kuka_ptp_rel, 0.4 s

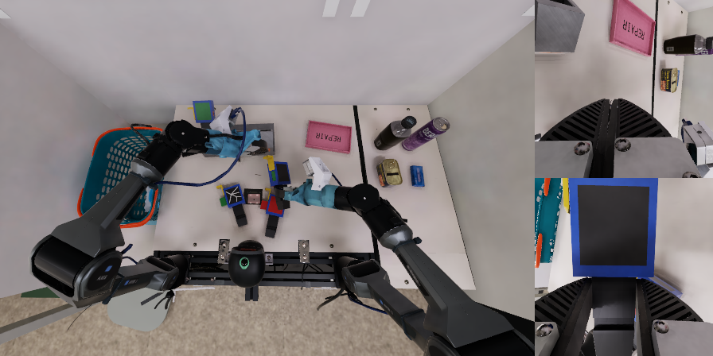R joints 14 74 -37 61 45 -31, 237 -70 126, 24 70 -67, 22 -71 -67, 36. L joints -24 97 -77 -48 51 -4, 351 -8 184, 22 -71 -67, 0 -68 73, 0. Camera 111 -27 698, 28 1 -96, 1 -100 -1

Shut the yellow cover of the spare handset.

R: PTP_REL {A1 -0.16, A2 0.08, A3 -0.17, A4 -0.28, A5 0.21, A6 0.14}
R: GRIP(0.0)
L: PTP_REL {A1 -2.77, A2 -4.24, A3 6.64, A4 -0.94, A5 -3.56, A6 0.11}
